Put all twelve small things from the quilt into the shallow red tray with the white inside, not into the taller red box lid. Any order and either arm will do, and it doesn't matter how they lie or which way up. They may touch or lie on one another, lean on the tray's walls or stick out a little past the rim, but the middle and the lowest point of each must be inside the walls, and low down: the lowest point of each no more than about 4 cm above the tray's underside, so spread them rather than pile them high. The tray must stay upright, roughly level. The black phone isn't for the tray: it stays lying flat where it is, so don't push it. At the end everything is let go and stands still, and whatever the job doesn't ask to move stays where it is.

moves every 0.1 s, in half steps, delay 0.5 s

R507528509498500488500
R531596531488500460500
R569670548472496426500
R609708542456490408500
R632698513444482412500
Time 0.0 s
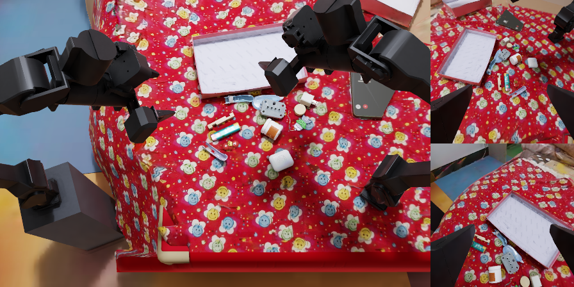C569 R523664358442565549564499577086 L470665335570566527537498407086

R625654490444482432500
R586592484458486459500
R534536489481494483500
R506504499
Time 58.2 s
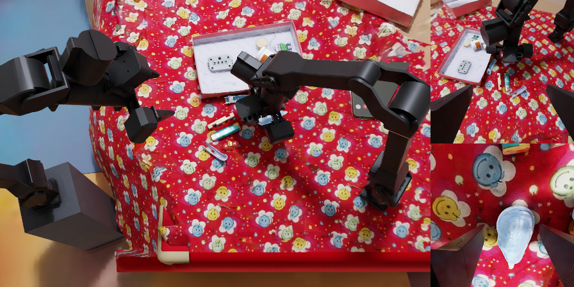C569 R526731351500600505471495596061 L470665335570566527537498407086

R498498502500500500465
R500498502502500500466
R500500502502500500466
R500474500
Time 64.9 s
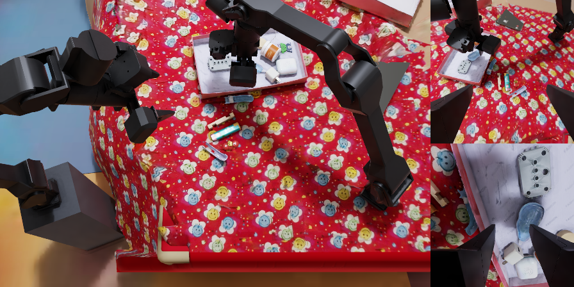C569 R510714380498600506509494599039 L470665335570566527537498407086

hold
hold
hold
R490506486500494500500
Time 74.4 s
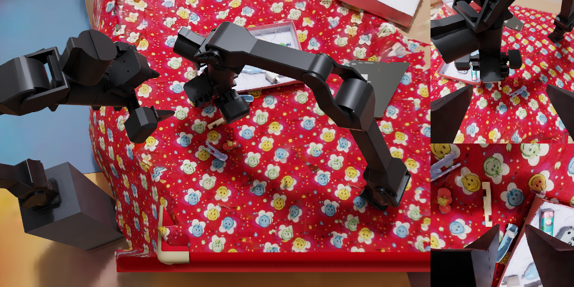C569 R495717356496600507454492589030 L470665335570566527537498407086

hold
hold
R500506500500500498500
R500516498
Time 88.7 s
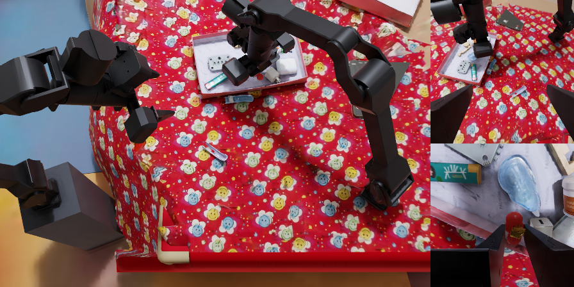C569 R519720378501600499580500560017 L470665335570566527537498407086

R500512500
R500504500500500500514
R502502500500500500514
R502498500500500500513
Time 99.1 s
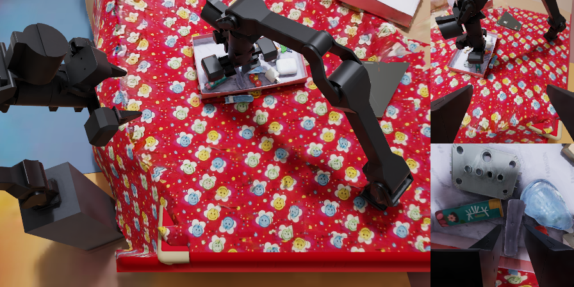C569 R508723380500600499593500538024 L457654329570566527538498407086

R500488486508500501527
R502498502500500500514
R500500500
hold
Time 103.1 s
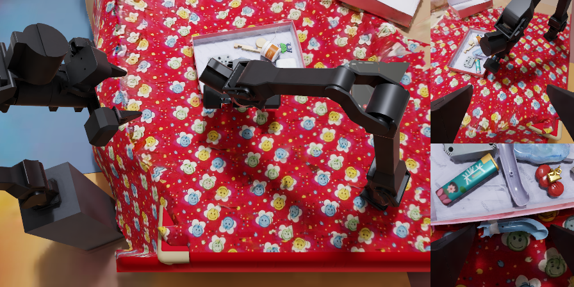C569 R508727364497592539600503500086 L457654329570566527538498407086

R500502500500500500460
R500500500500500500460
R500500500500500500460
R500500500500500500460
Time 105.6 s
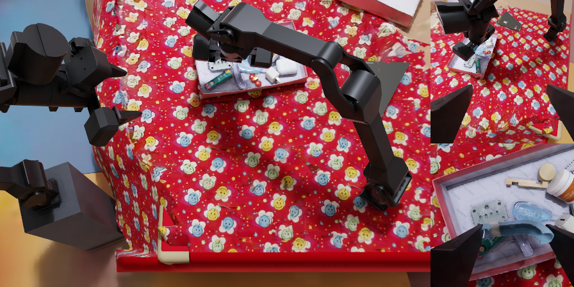C569 R504713388505592539599501486067 L457654329570566527538498407086

hold
hold
hold
hold
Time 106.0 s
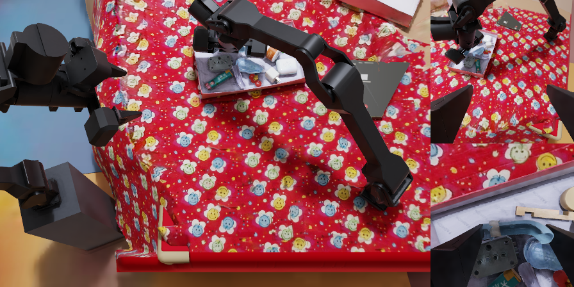C569 R503722399505592539599501487067 L457654329570566527538498407086

hold
R500510500
R500518500
R500518500
R500512500
R502506500500500498520
R502502500500500498520
R500498500500500500519
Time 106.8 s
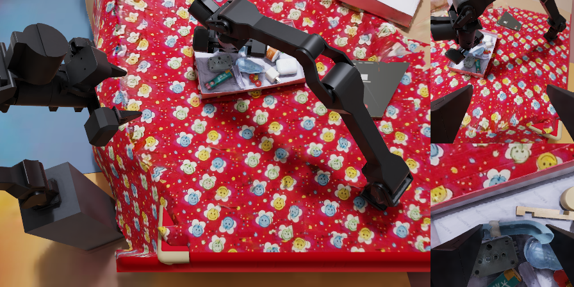C569 R503722399504592539599501486067 L457654329570566527538498407086

R502494500
R500476498
R500460498
R500426498507498507500
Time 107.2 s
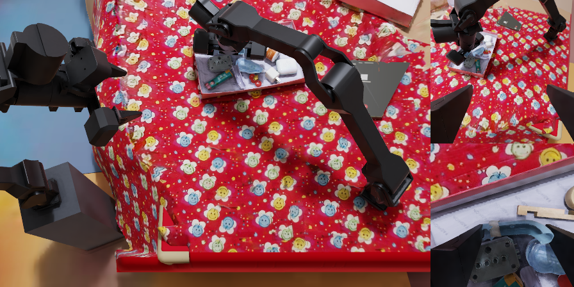C569 R503725399505592539599501486076 L457654329570566527538498407086

R500398498516498513500
R517394481511500508500
R537400461
R552414444
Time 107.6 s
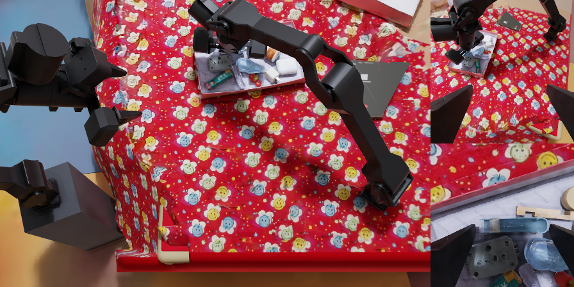C569 R503722399505592539599501486085 L457654329570566527538498407086

R559426435
R535460461
R510490487
hold
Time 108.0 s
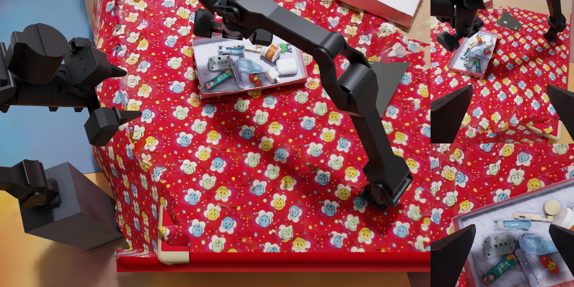C569 R505703397499589545599508487085 L457654329570566527538498407086

hold
hold
hold
hold
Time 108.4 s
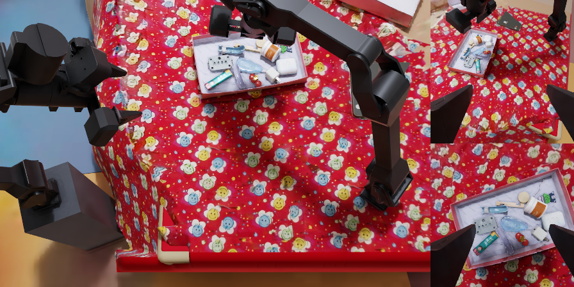C569 R513690388499589545599508487085 L457654329570566527538498407086

hold
hold
hold
hold
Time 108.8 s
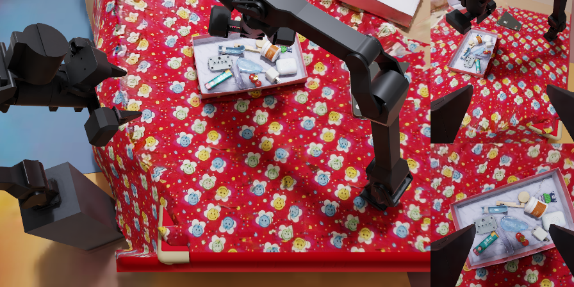C569 R513690388499589545599507487085 L457654329570566527538498407086

hold
hold
hold
hold
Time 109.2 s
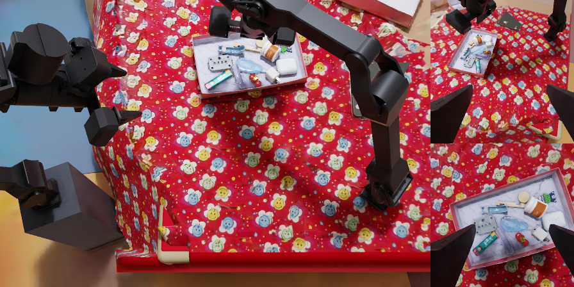C569 R513690388499589545599507487085 L457654329570566527538498407086

hold
hold
hold
hold
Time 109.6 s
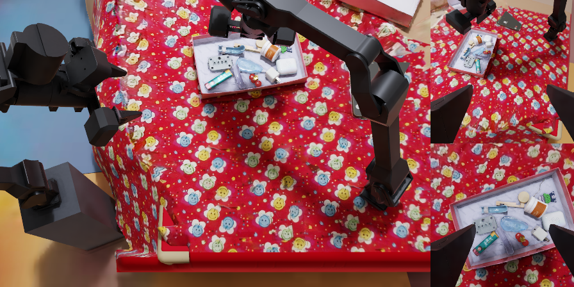C569 R513690388499589545599507487085 L457654329570566527538498407086

hold
hold
hold
hold
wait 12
done
